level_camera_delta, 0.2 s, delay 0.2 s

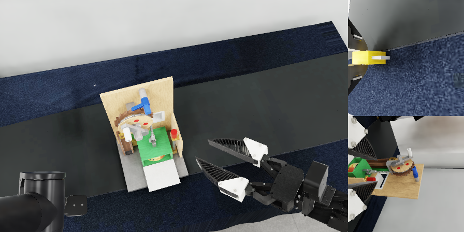R 74 781 291, -82 28 51, 53 1 85, 49. L -422 981 181, -52 85 7, 11 15 -98, 21. Camera 1007, 0 90 44, 100 0 0

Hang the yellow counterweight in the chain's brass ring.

R500500500500500500501 L506472501502499499479
